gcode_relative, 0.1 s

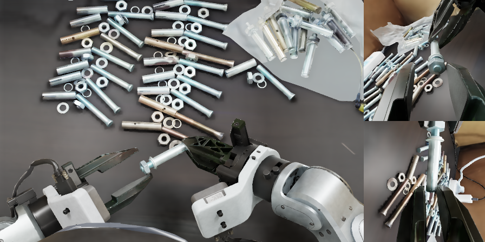R 270 -14 90, 38 79 -48, 49 27 83, 10. L 237 49 98, 61 -78 -14, -76 -52 -40, 30. Camera 85 -19 759, 31 3 -95, 9 -100 0

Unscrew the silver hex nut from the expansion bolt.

T1 G91 G1 X0.0 Y0.0 Z0.0 A0.0 B0.0 C0.0 S0.0
T2 G91 G1 X0.0 Y0.0 Z0.0 A7.3 B-9.2 C-2.3 S29.2
